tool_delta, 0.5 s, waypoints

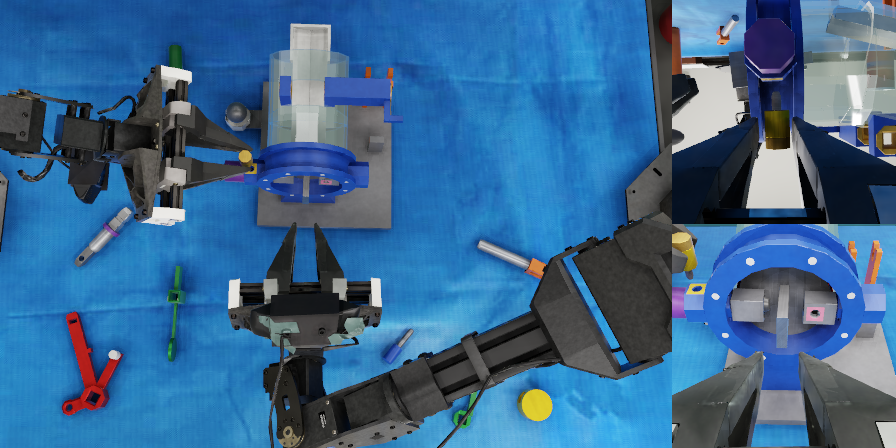R -16 689 136, -2 26 96, 100 1 2, 15. L -85 662 210, 86 51 1, 1 -4 100, 12. Camera 809, 2 98 21, 100 -2 0

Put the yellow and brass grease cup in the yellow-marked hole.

R500500500500500500499 L502497506501497499488
